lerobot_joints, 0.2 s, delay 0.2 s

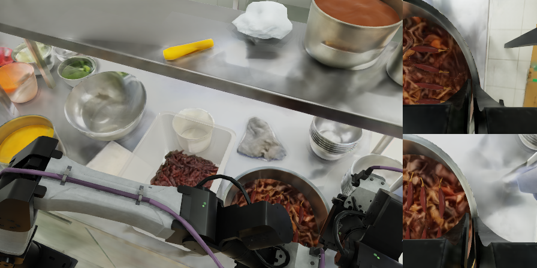R joints -11 59 36 -22 -18 -3, 278 -303 241, 72 17 -67, 6 -98 -18, 6. L joints -74 118 95 -25 1 17, 157 -211 237, 17 -65 -74, -98 -5 -18, 3. Camera -61 -153 872, 58 23 -78, 37 -93 0
{"right_j1.pos": -11.1, "right_j2.pos": 58.6, "right_j3.pos": 35.9, "right_j4.pos": -22.4, "right_j5.pos": -18.0, "right_j6.pos": -2.9, "right_grip.pos": 7, "left_j1.pos": -73.6, "left_j2.pos": 118.2, "left_j3.pos": 95.4, "left_j4.pos": -24.6, "left_j5.pos": 1.4, "left_j6.pos": 17.1, "left_grip.pos": 3}

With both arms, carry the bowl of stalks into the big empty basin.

{"right_j1.pos": -4.2, "right_j2.pos": 54.1, "right_j3.pos": 56.5, "right_j4.pos": -44.3, "right_j5.pos": -14.3, "right_j6.pos": 4.8, "right_grip.pos": 0, "left_j1.pos": -73.6, "left_j2.pos": 108.6, "left_j3.pos": 107.3, "left_j4.pos": -44.0, "left_j5.pos": 2.1, "left_j6.pos": 19.6, "left_grip.pos": 0}
